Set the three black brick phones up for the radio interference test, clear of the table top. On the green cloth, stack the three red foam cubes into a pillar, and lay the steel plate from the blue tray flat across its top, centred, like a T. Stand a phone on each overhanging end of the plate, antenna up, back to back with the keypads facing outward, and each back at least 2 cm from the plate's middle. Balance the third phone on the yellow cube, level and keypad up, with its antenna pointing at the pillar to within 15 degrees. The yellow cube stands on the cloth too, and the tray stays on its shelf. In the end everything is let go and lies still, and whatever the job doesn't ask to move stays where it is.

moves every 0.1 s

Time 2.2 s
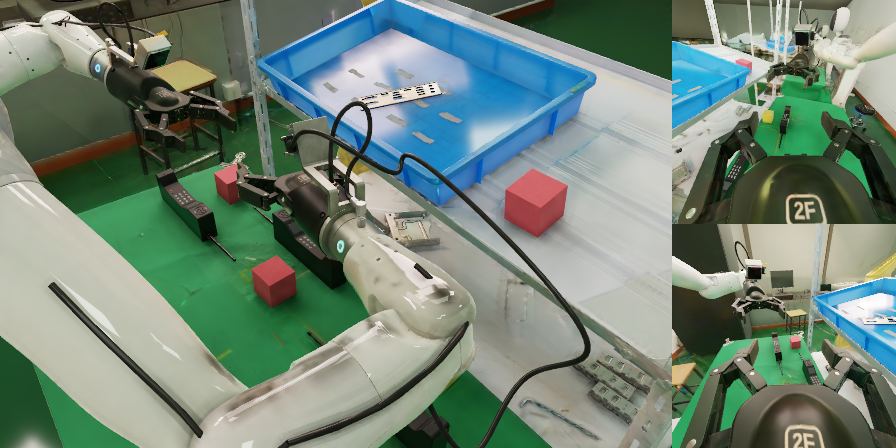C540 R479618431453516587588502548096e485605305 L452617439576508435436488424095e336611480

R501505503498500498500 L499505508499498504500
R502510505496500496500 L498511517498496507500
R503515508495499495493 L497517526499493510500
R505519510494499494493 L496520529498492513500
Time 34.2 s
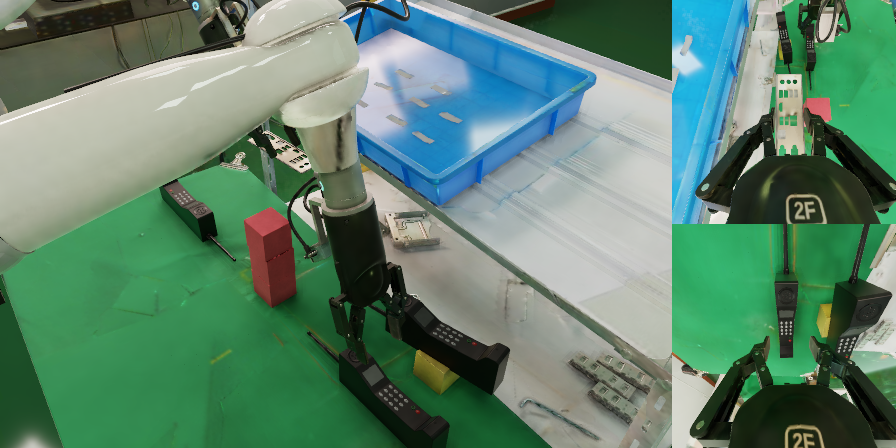C540 R522675386522593472576502565064e494553367 L477638459548572450426502432046e388565489

R509513489496500497500 L498517497500502503490e512500495
R509513488496500497500 L498517494500502503490
R508510491497500498500 L499513496500502502490
R506509492497500498500 L498512496
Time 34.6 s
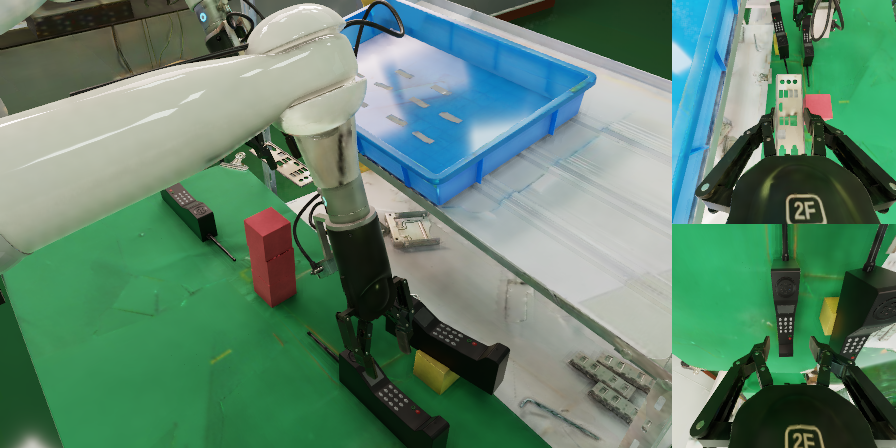C540 R525679382525591468576502565064e494556369 L477644457544573449425500434046e392566487

R505507493497500498500 L497510497500501502490
R503507495 L497510499
R504506495498500499500 L498510498500501502490
R504506494 L498510498e507499497
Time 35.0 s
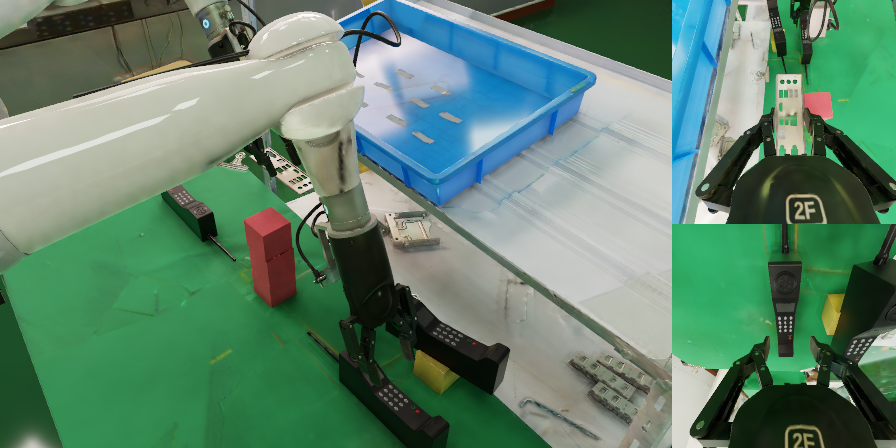C540 R527682381527590466576502565064e494558371 L476647456542574448424499435046e394567487

R504506494498500498500 L497509497500501502490
R503504495 L499503499
R500502497
R500501498
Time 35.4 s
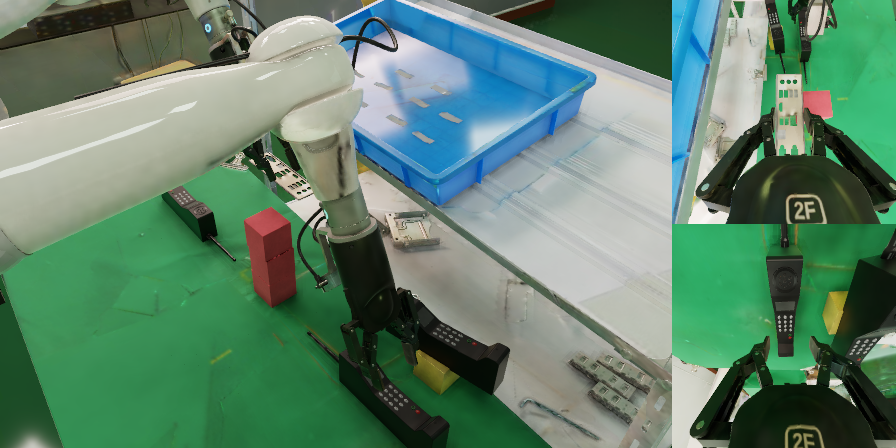C540 R527683380528589464576502565064e494560372 L476648456541575448423498436046e395567486

hold
hold
hold
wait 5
L497503492
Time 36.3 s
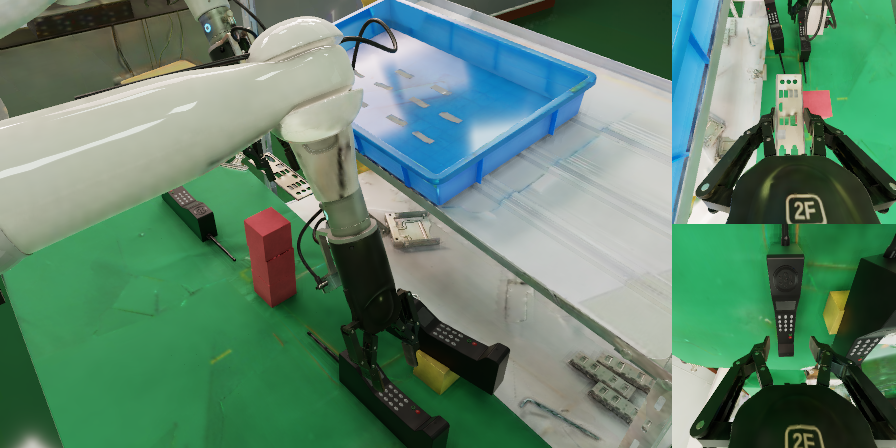C540 R528683379528589464576502565064e494560372 L475649455541575448423497436046e394567487

L494506485
L491509480
L490511478
L490511476
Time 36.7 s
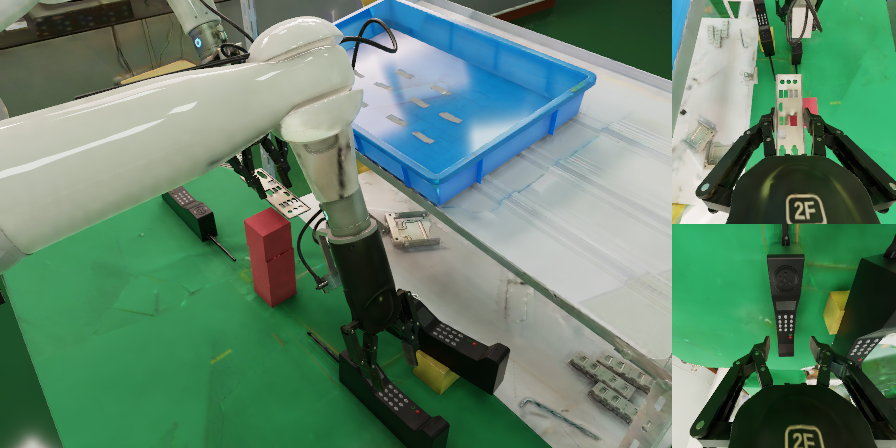C540 R528683379528589464576502565064e494560372 L472652445541575448423497436046e385567490

L490512477
L492514484
L495515490500500499490
L498513497
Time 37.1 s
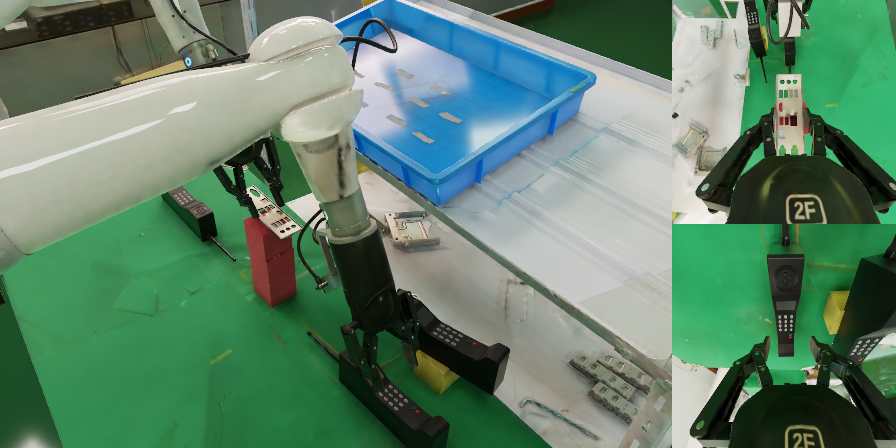C540 R528683379528589464576502565064e494560372 L469657439541575448423498436046e380569492

L499511500
L500507502500499500518
L500505501500499500518
L500503501500499500515
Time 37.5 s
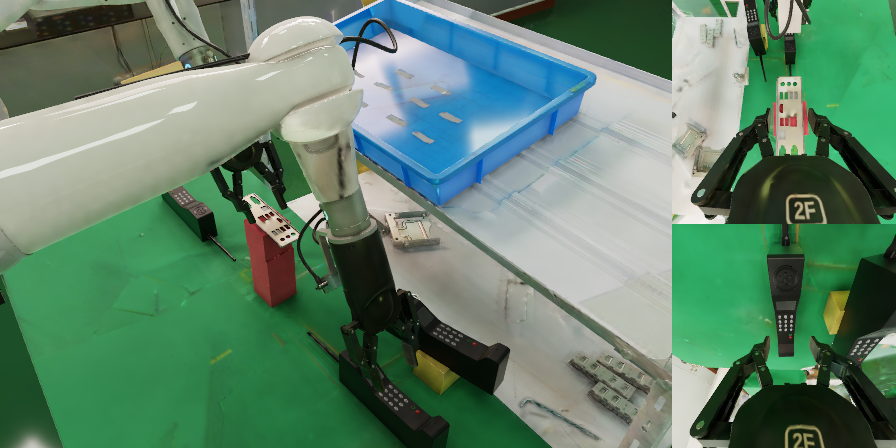C540 R528683379528589464576502565064e494560372 L469659439542574448423498436061e380570492

L499503501
L499491501
L499480501
L496473506503500502500
